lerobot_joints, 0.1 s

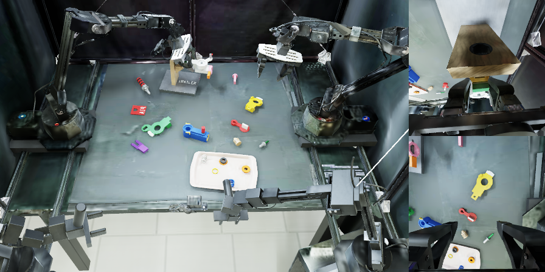R joints -24 -38 42 0 70 71, 82 -268 210, 11 23 -97, -6 -97 -24, 60. L joints 35 27 -8 -16 55 -125, 264 5 108, -4 -36 -93, 98 -22 5, 25. Camera -883 -16 1017, 65 -2 -76, -2 -100 0
{"right_j1.pos": -24.3, "right_j2.pos": -38.2, "right_j3.pos": 41.9, "right_j4.pos": 0.0, "right_j5.pos": 70.4, "right_j6.pos": 71.0, "right_grip.pos": 100, "left_j1.pos": 35.2, "left_j2.pos": 26.9, "left_j3.pos": -7.7, "left_j4.pos": -15.5, "left_j5.pos": 54.8, "left_j6.pos": -125.2, "left_grip.pos": 41}

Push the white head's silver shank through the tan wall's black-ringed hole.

{"right_j1.pos": -24.3, "right_j2.pos": -38.2, "right_j3.pos": 41.9, "right_j4.pos": 0.0, "right_j5.pos": 70.4, "right_j6.pos": 71.0, "right_grip.pos": 100, "left_j1.pos": 35.7, "left_j2.pos": 26.6, "left_j3.pos": -6.9, "left_j4.pos": -16.0, "left_j5.pos": 54.3, "left_j6.pos": -124.5, "left_grip.pos": 0}
